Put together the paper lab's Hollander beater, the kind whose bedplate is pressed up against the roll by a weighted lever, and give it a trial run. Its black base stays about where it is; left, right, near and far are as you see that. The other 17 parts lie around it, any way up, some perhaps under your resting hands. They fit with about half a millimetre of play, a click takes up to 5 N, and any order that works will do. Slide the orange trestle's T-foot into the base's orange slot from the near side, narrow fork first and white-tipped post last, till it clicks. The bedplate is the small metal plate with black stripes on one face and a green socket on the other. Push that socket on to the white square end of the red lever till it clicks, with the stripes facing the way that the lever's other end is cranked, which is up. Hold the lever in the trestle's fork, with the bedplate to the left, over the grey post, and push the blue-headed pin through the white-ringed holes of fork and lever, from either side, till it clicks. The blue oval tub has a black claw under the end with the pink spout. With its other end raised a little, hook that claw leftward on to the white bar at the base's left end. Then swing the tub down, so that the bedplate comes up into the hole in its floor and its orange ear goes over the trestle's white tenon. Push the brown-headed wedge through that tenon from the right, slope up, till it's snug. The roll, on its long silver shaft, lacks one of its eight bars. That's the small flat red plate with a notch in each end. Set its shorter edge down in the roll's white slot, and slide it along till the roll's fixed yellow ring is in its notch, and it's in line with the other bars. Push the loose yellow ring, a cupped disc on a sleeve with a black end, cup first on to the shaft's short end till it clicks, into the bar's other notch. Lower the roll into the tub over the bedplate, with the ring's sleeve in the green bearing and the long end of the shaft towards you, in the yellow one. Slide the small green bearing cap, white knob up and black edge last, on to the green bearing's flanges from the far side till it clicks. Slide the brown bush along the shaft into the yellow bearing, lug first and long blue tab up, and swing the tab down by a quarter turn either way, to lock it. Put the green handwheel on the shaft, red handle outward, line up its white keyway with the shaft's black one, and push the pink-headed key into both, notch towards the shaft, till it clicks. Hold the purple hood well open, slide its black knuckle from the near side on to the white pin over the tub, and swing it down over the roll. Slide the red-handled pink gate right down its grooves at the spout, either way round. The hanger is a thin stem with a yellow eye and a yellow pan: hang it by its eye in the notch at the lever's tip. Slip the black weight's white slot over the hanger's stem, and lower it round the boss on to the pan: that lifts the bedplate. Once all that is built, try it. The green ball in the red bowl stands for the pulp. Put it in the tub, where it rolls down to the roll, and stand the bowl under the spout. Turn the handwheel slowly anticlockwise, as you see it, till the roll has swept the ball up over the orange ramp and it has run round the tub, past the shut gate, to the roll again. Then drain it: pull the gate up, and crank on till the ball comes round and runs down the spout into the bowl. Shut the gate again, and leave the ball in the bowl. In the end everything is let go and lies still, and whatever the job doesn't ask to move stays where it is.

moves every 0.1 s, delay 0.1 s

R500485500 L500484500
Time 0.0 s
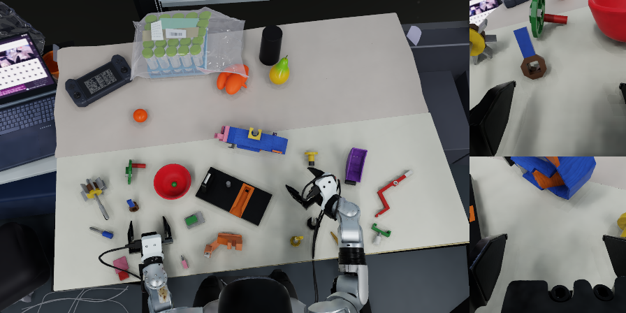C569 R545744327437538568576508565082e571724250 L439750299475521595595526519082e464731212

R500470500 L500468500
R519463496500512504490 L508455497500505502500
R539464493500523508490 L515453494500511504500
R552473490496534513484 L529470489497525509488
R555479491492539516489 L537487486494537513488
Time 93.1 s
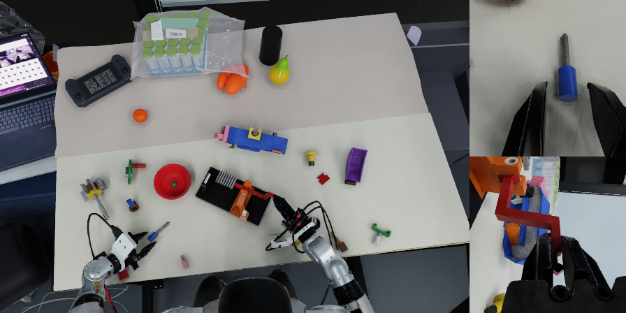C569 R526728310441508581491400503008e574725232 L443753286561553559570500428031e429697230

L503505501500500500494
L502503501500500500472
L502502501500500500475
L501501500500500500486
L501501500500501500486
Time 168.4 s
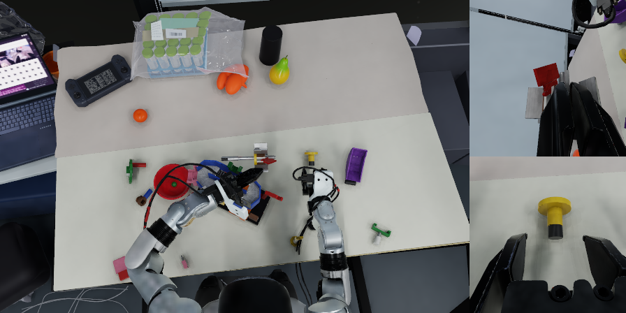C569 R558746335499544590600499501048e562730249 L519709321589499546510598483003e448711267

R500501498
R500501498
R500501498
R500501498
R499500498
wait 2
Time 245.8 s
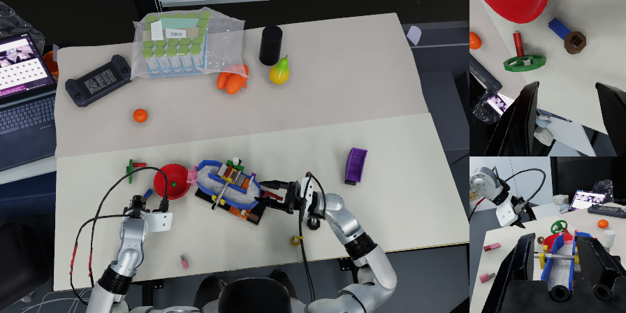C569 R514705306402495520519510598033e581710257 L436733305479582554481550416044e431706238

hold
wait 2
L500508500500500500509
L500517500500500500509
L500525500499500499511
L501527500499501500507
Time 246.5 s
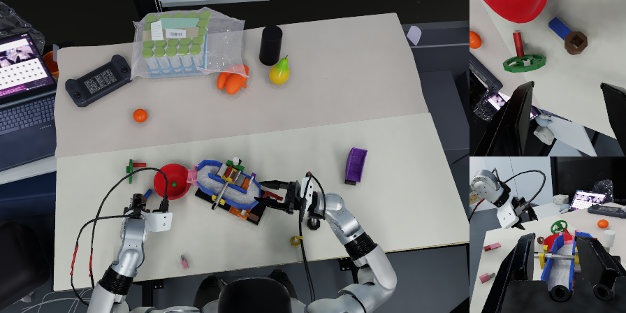C569 R514705306402495520519510598033e581710257 L435736305479581554481551416055e432708238

L501521500
L501516499499500499500
L501510499
L502507498
L502504498
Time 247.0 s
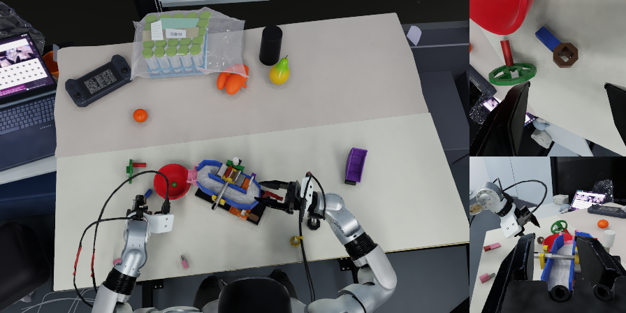C569 R514705306402495520519510598033e581710257 L435741305479581554481551416059e433710237

L502504499
L503504499
L502504499
L501502499
hold
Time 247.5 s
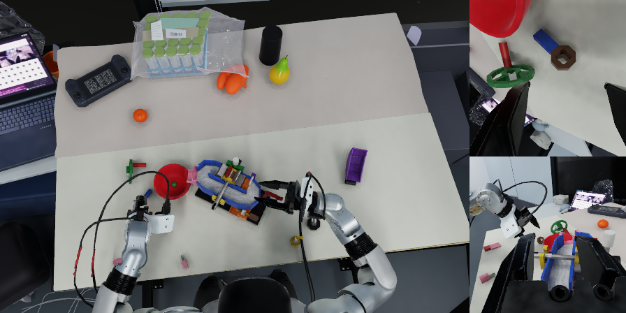C569 R514705306402495520519510598033e581710257 L435742305479582554481551416059e433710237

hold
hold
hold
L500508505500501500488
L499513510501501501488
L498513510501500501493
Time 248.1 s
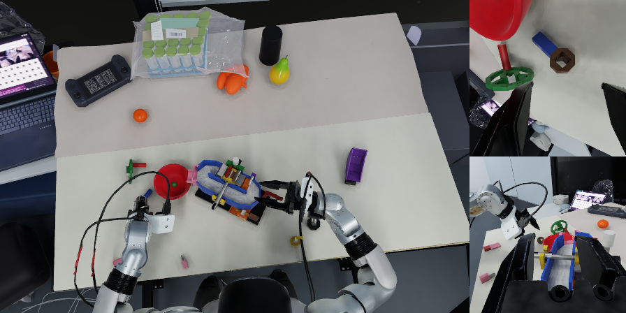C569 R514705306402495520519510598033e581710257 L436744306480582554481551416048e433711237

L497511508500500501495
L498510507
L498509507
L498507506
L498506506
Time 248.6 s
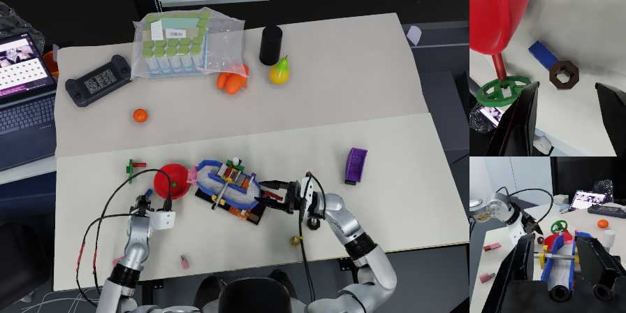C569 R514705306402495520519510598033e581710257 L435749309480582554481551416044e435713240

L499506506
L499505505
L499504504501500501492
L499502504501500501492
L499500503501500501461
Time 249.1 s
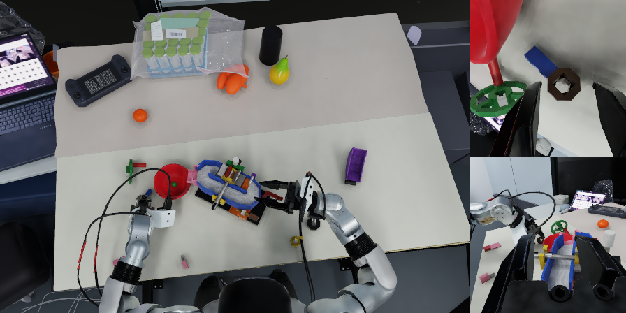C569 R514705306402495520519510598033e581710257 L434752310479582554481551416036e435714241

L499499503501500501464
L500499502500501500475
L500499501500501500475
L501499501500500500475
hold
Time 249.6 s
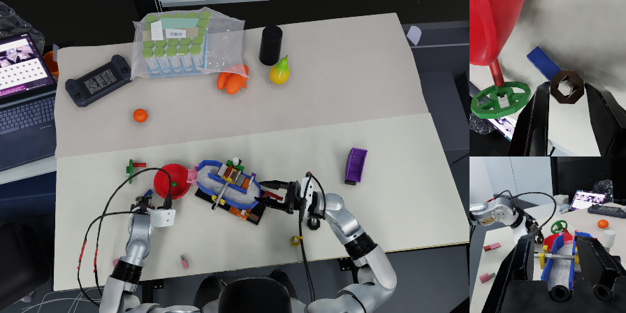C569 R514705306402495520519510598033e581710257 L434752311479581555480551416026e435714241

hold
hold
hold
R502495497503503507500 L500491500
R504489495507506514500 L500483500
R511493491508510517500 L501468506507505500490
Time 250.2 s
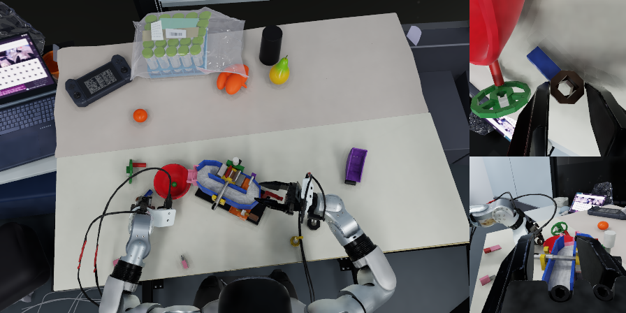C569 R514705305403487522521511597033e581712255 L434750311479582554480550416026e435713241

R517500488507513514500 L503457513514510500490
R514506488504509508500 L518449511521518497490
R507504489502504504500 L533445508525523494490
R501502494 L550446501526530491490
R499502496 L560447496525534491490
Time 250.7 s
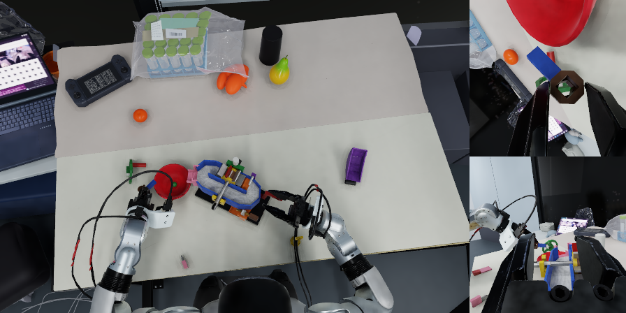C569 R519706302410473533531511594033e580717246 L444731314501564577464572441026e432709236

R499501498 L568455490522536487490
R499501498 L571460486520536482490
R499501498 L573468483515534476490
R499501498 L574474481511533473490
L576480480505533473490
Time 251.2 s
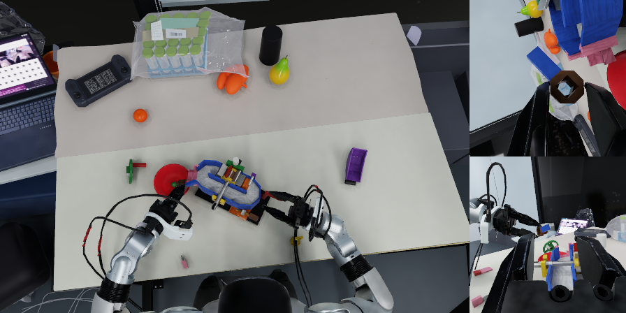C569 R519706301409473533531510595034e581717246 L475713310556531577468594486026e434711236

L576488479501533475490
L566495483497528480490
L557500486494523484490
L540504490493516490490
L528504493494511493490
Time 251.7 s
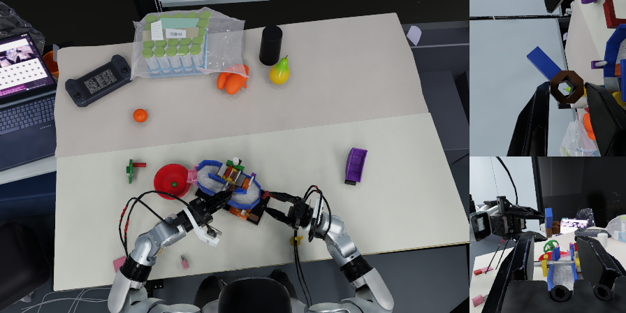C569 R519706301409473532531510595034e581718245 L503709305587509549492600495026e439717246

L514504496496505496490
L507502498497502497490
L502500499
L502500499
L502499499
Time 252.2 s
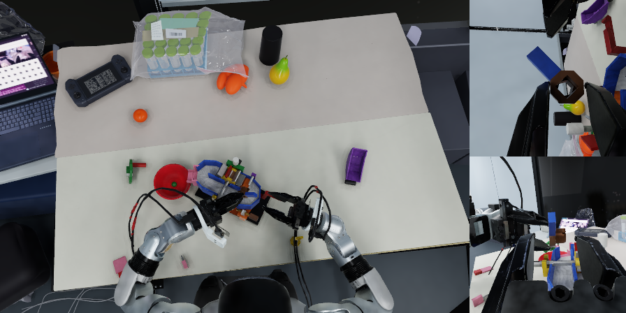C569 R519706301409473532531510595034e581718245 L507710304589509545495600492026e441719249

L502499499
hold
hold
hold
hold
R493498503501501499490
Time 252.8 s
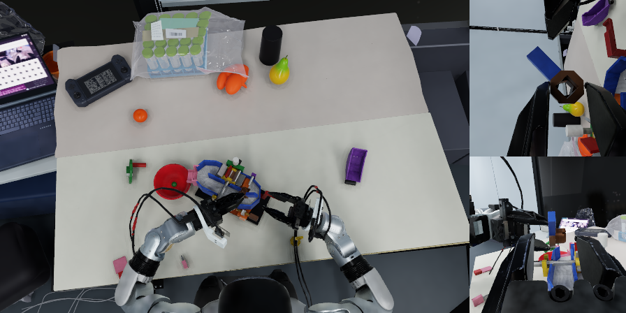C569 R519706301409473532531510595034e580718246 L507710304589508545496599491026e441719249

R487496505502501499490
R484495505503500499494
R490497503
R491498502
R491497503
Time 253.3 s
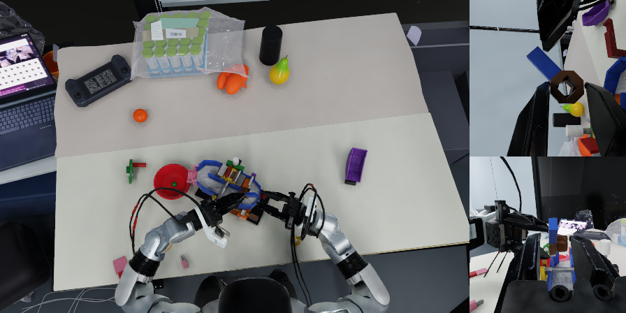C569 R515705302409473533532508594024e579718248 L507710304589508544496599491026e441719249

R490496503
R491497503
R491497503
R492497502
R493497502
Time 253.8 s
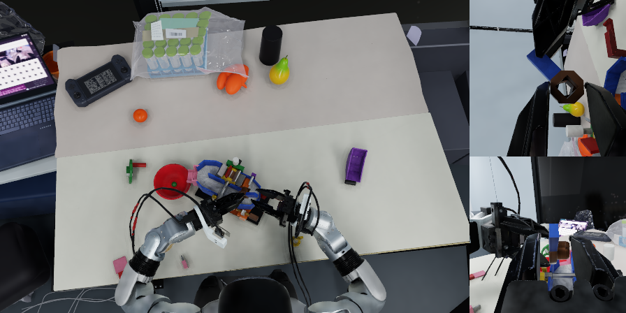C569 R511704304409473533532507594024e577719250 L507710304589508544496599491026e441719249

R495498501500500500477
R496498501500500500477
R497498500500500500490
R498498500500500500494
R498498500500499500494
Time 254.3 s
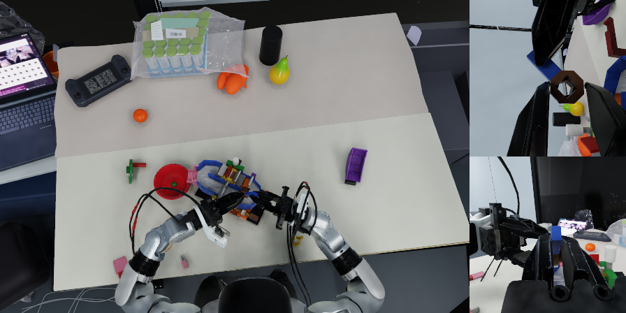C569 R510704304410474534533508594007e577719251 L507710304589508545496599490026e441719249

R498498500501499500494
R499498500
hold
hold
L500501499500501501516
L500501499500501501516
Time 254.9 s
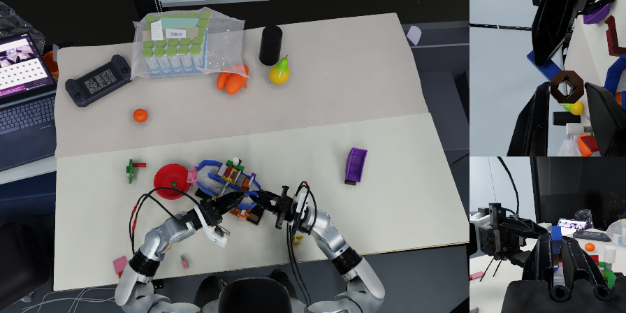C569 R510704304409474533532507594007e577719251 L507709304589508545496599491028e441719249

L500501499500501501513
L498501502
L498501502
L499501502
hold
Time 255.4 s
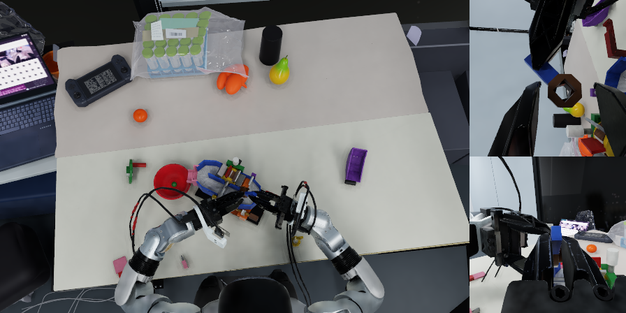C569 R510703304409474532532507595007e577719251 L507710304589508544495599491041e441718248

L492500496
L484498491500499499500
L469495488498493500500
L460492486497487502500
L455494489483479498500
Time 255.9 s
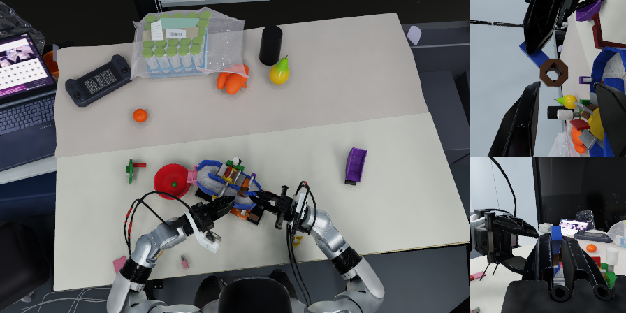C569 R510703304409474532532507595007e577719252 L497711300586513550494599485041e437716240

L454497493472474492500
R487499493499499494494 L458502496463477482500
R474498485498497487494 L461506497461482476500
R457508474490495480494 L466509497462487468500
R449520469483496477494 L468513497464489463500
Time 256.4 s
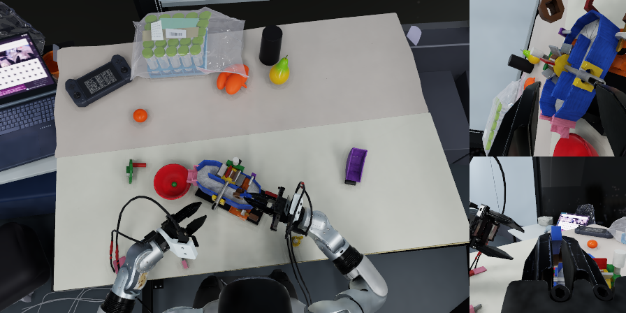C569 R503703301406486532532505595007e576716256 L480714297573524564529574439041e435712224

R446532467481498472494 L469516498468490458500
R448538467483499468494 L470519497471490456500
R457544477488503462494 L472520497478490460500
R467549486492507457494 L476521496483491465500
R487539500496508466494 L481517497489493475500
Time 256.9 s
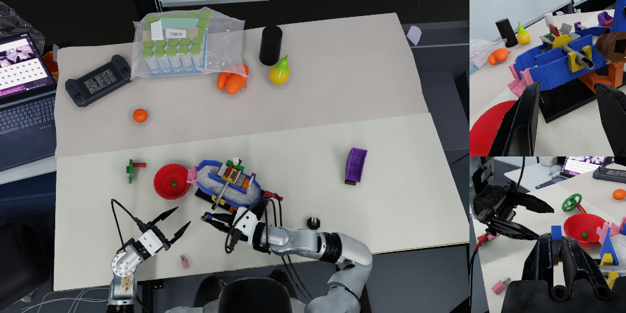C569 R481714290413535535539504592008e568710270 L468721295572503570569515429041e439717219

R504527510496507479494 L486514497493494483500
R510514513498505490494 L492509497496497492500
R504505508499502496494e498501500 L497505497498499497500
R501501504e497503500 L499503498
R500499503 L500503498
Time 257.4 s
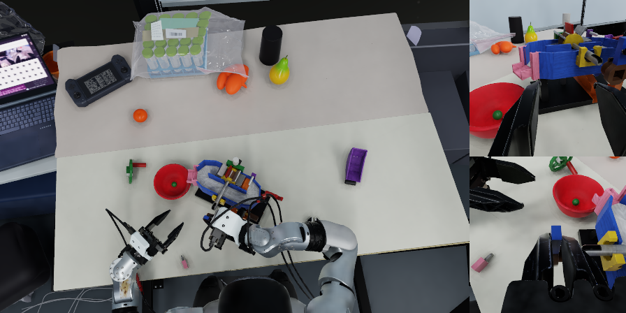C569 R482721293423551538544499590007e560706277 L464724295568496573573501432041e442720217

R500499502 L499502498
L500502498
L500502498
hold
hold
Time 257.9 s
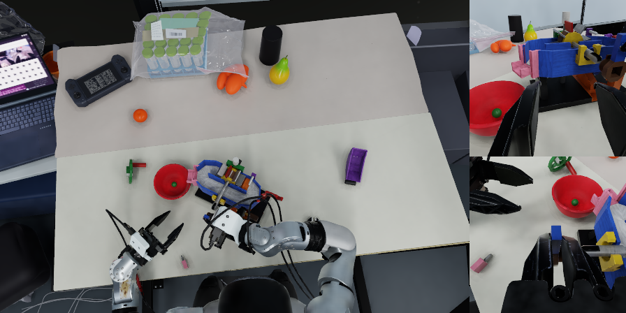C569 R482721293423551539545499590008e560707276 L464725295568497573573500432041e442720217

hold
hold
R501499503500500501494
R503498505
R504498506500500502494
R503499505
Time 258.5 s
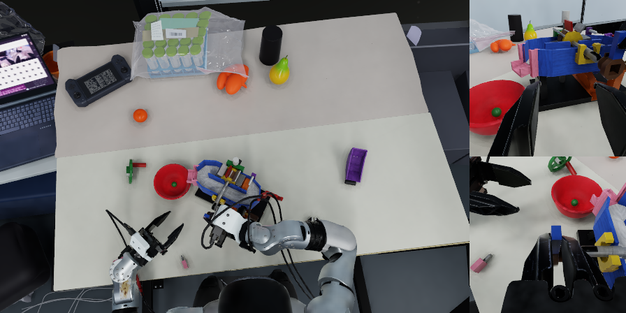C569 R483721294423551538544500590008e560707276 L464725294568497573573500432041e442720217

R501499503
hold
hold
hold
hold
hold
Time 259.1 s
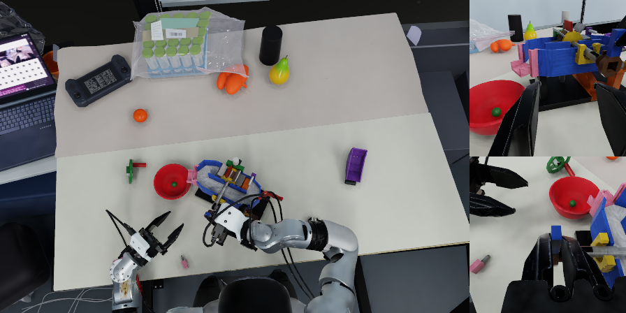C569 R483720295422550538544500590008e561707276 L464725294568497573573500432041e442720217

hold
hold
R502500501
R502500503
R503500504
R502500505
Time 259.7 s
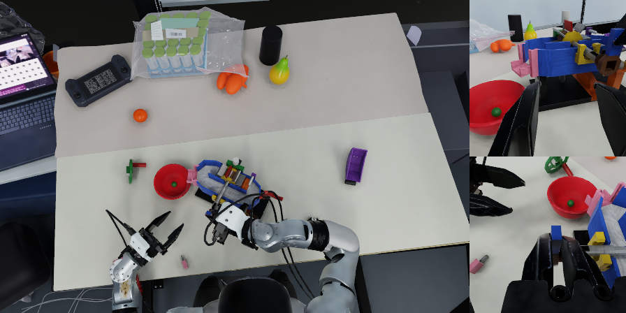C569 R484720296423550538544500590008e562706276 L464725294568497573573500432041e442720217

R503499506500501500494
R503500507501502500494
R504499507
R503499507
R503499507501501500494
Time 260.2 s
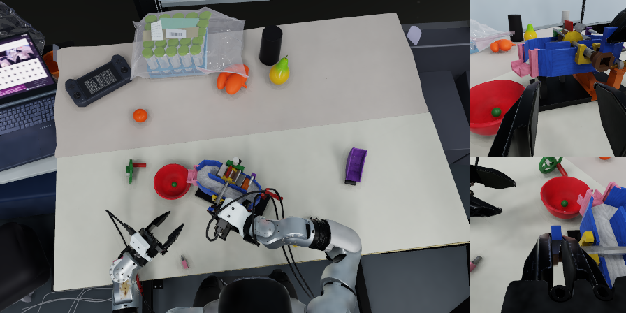C569 R485720299423550540546500589008e563706276 L464725294568497573573500432041e442720217

R503499507
R503499507
R503499507
R503499507
R504499507
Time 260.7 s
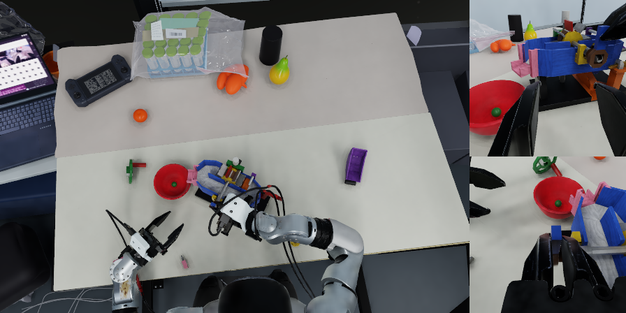C569 R487721302423550541547500589008e564705275 L464725294568497573573500432041e442720217

R503499507
R504499507
R504499509
R505500510
R504499508
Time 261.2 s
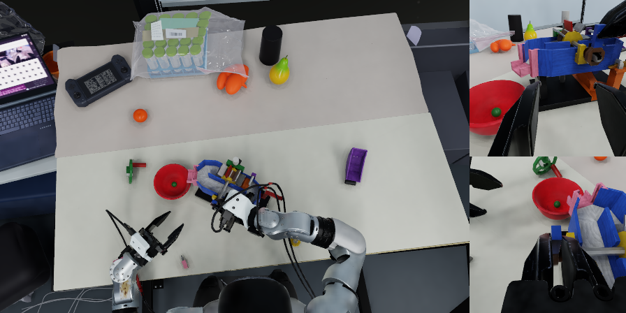C569 R487720303422549538544501590008e565705275 L464725294568497573573500432041e442720217

R504499508502503498494
R504499507502503498494
R504499507502503498494
R504499507502503499494
R504499507502503499494
R504500507502503499494
R504500507502503499494
R504499506502503499494
R504498505502503499494
R505498506502503499494
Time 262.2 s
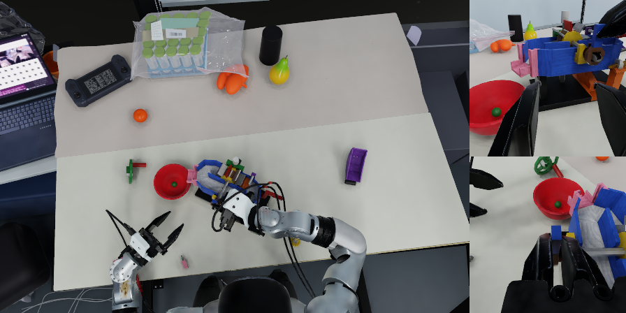C569 R487720303422549538544501590007e565704275 L464725294568497573573500432041e442720217

R505498507501502499494
R503499504
hold
hold
hold
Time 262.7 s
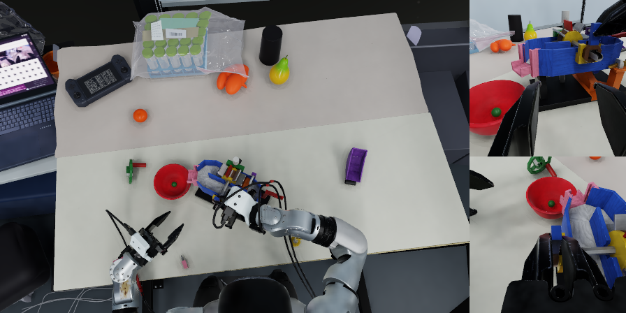C569 R488720305423550540546500589007e565704275 L464725294568497573573500432041e442720217

hold
hold
R501499500501500500518
R501499500501501500518
R499500499500500500512
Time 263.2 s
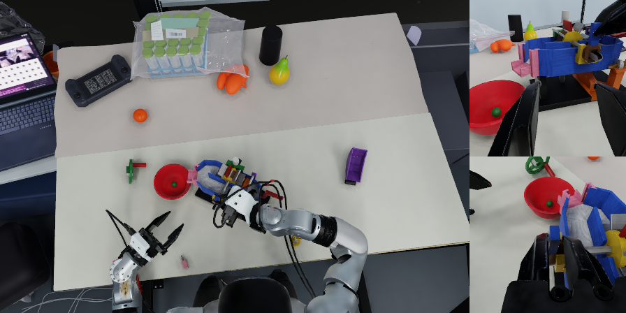C569 R490720306424550543548498588023e565704275 L464725294568497573573500432041e442720217

R496500495
R497501495
R498501496
R498501497
R501499496 L511496505500508506485
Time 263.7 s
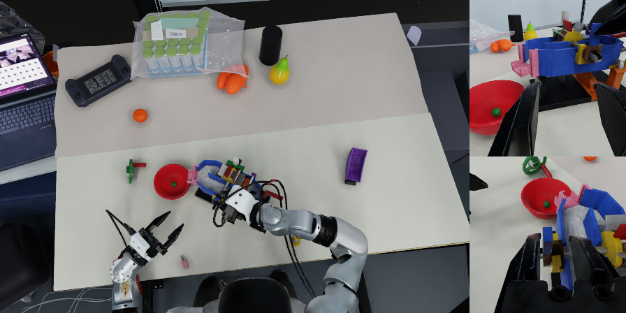C569 R489720306424550542547498588024e566704275 L464725294568497573573500432041e441719219

R505498495 L523493511501515512485
R509495495 L531493513499523522479
R511494495 L530496512497525528486
R511494494 L528498511496524533480
R511494494 L526500511497522534486
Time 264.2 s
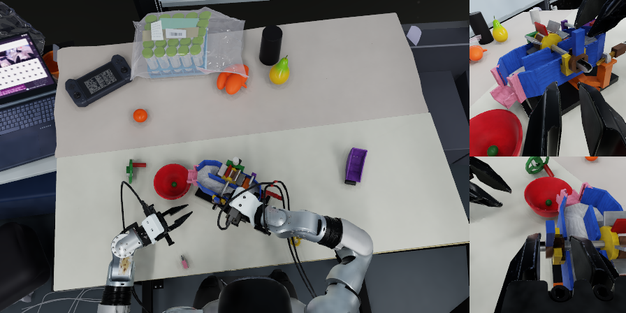C569 R492718303423550541546499589024e570702273 L476720301585522548544521413003e435713232

R520494498497503503500 L525500511498516529500
R529493501495505505500 L524501512498511523500
R545492508494512515500 L517502509498506513500
R555488513494517523500 L510504506498502507500
R562488517500521527500 L503503504499500503500
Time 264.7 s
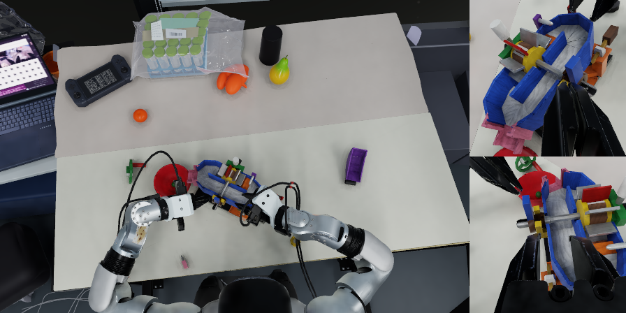C569 R509718305424545546558515580024e580703262 L486719305582548531519529406000e433704248

R563482521509523527500 L501500504
R565485523518527518500 L499498504
R569488524523530508500 L498497504
R570493523525533496500 L498497504
R572499521523535489500 L498497504
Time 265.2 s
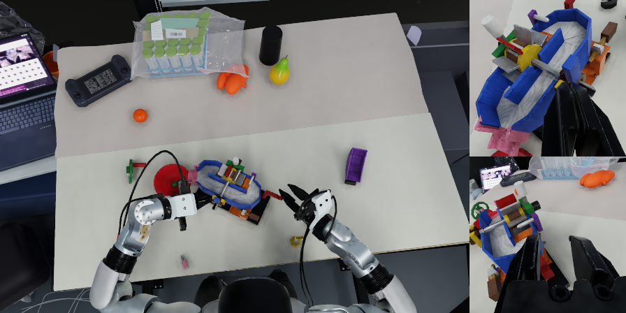C569 R538717314443516581582520554024e587709239 L486720305582549531518529406000e433704249

R572505519518535479500 L498498503
R571511517513535472500 L499498502
R562514513507529470500e496506496 L499498501
R553517510502524473500e497506500
R538515506498517479500
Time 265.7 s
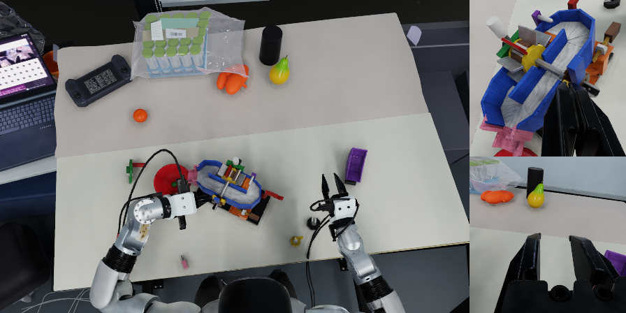C569 R565721322490509599598481511024e586713233 L486719306581549532518530406000e433704249

R528510504498512485500
R514508501498506492500
R507505500499503495500
R502503499499501497500
R501503498
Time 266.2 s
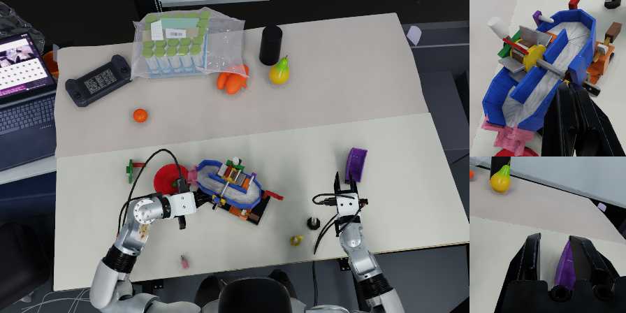C569 R572723324502510599595470501024e585713234 L486719306581549532519530406000e433704249

R501502498
R501502499
R500502499
R500502499
hold
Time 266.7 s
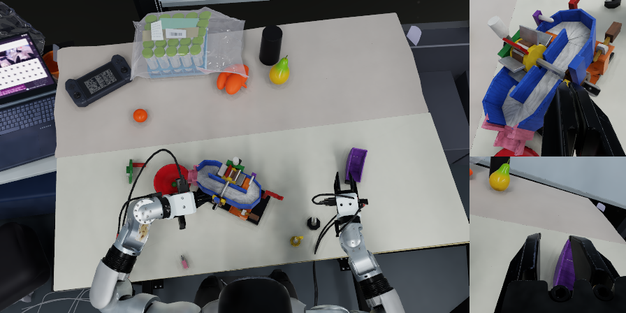C569 R572723324502511599595468501024e585713234 L486719306581549532519530406000e433704249

hold
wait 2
L503500498
L506500497
L507500497
L508499496
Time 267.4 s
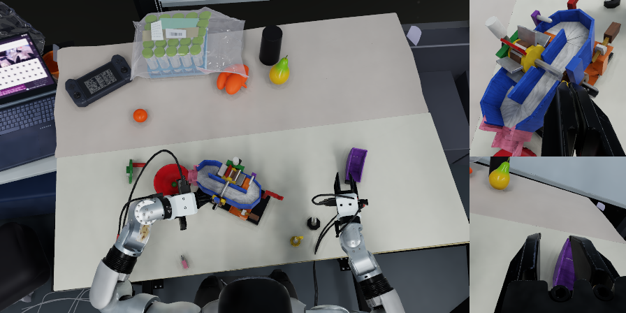C569 R572724324502511599595468501024e585713234 L487719305581550532519530407000e433704249

L509499496
L509499495
L509500496
L510501495
L509501496
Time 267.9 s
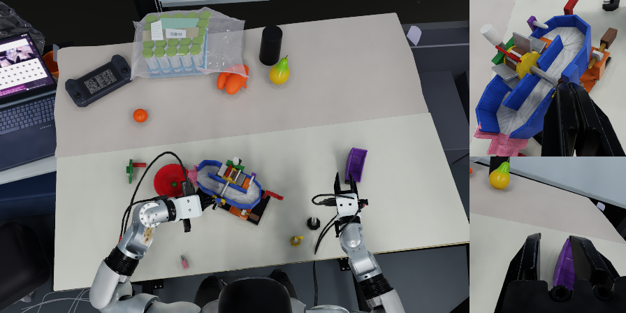C569 R572724324502511599595468501024e585713234 L489719304580550533519530407000e433704249

L510501495
L510502495
L510502495
L509503496
L509504496
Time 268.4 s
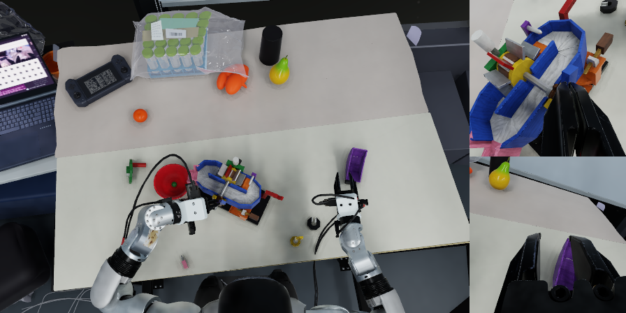C569 R572724324502511599595468501024e585713234 L492720303580550533519531407000e433705249

L509505496
L508505496
L508506496
L507507496
L507507496
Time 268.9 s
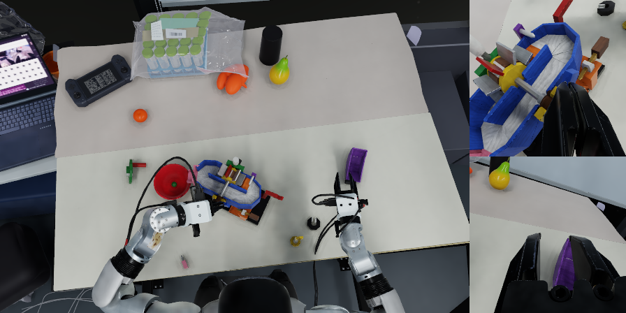C569 R572724324502511599595468501024e585713234 L495721301581549532519530407000e434706249

L506508497
L506507497
L506508498
L506508497
L505508497
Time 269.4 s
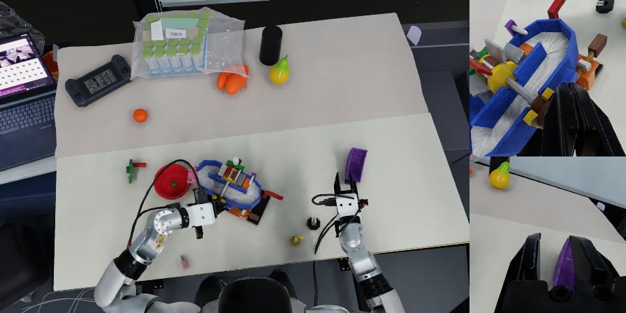C569 R572724324502511599595468501024e585713234 L496724301581550532519530407000e434707249

L504505498
L504502499
L503501499
L503501499
L503501499
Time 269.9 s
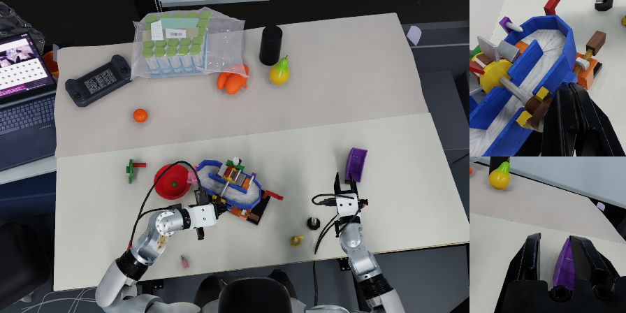C569 R572724324502511599595468501024e585713234 L496726300581550532519530407000e435708249

L503501499
L502500499
hold
hold
L500492500501500500514
L499484500501500500505
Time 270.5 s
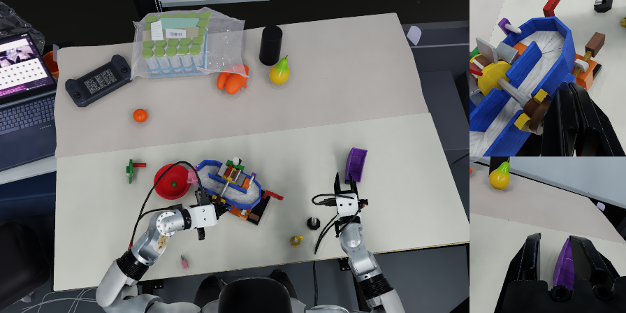C569 R572724324502511599595468501024e585713234 L497725300581549532519530407003e434708248

L478473508511495504508
L457467515520490507506
L440473521523481502515
L434477526524476495511
L428485530525468486514
